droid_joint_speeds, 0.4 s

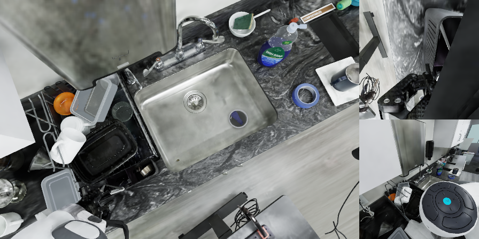R joints 38 23 -9 -109 -16 128 135, 560 251 190, 8 -27 -96, 99 -12 12, 29. Camera 491 14 975, 19 -12 -97, -56 -83 0

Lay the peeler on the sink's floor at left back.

[0.00, -0.01, 0.00, 0.00, 0.00, 0.00, 0.00, 0.66]
